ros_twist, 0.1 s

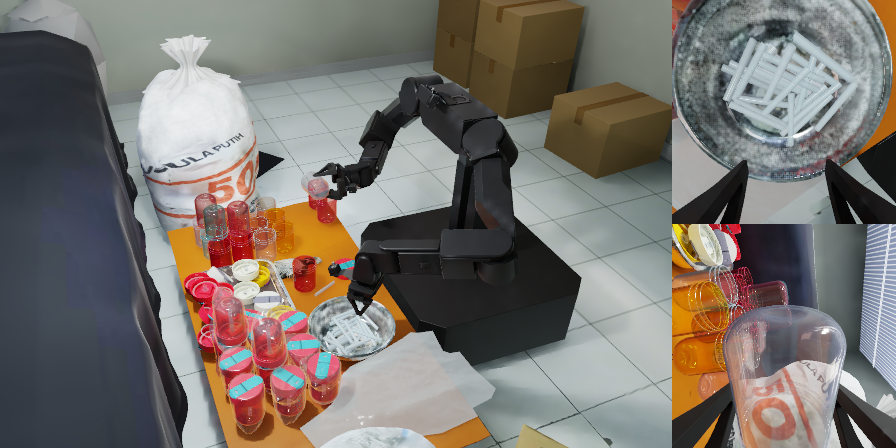R 362 -219 202, 100 2 -3, 4 -18 98, 69. L 415 318 139, 5 -4 -100, -68 -73 0, 59. Camera 920 1478 1268, -28 -77 -56, -94 35 0

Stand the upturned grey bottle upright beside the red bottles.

right_twist: {linear: {x: -0.115, y: 0.047, z: 0.004}, angular: {x: -0.70, y: -0.04, z: 0.01}}
right_gripper: {position: 0.058}
left_twist: {linear: {x: 0.005, y: 0.012, z: 0.014}, angular: {x: 0.06, y: -0.01, z: -0.02}}
left_gripper: {position: 0.059}
